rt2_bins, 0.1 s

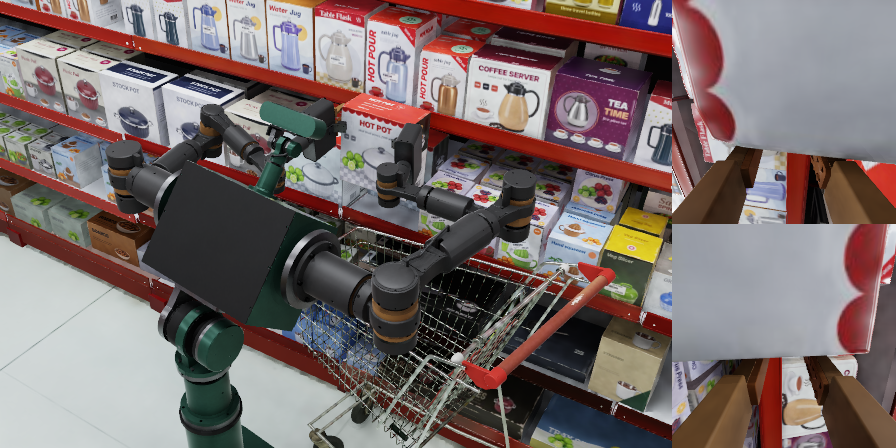R 730 -50 343, 93 34 12, -12 -2 99, 23. L 701 181 344, 99 2 12, 12 2 -99, 26. Base. Head 0 30. Camera -730 -983 1237, 64 53 -56, 64 -77 0

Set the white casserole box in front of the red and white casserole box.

0 128 128 123 128 128 128 177 128 128 123 128 128 128 168 128 128 128 128 128
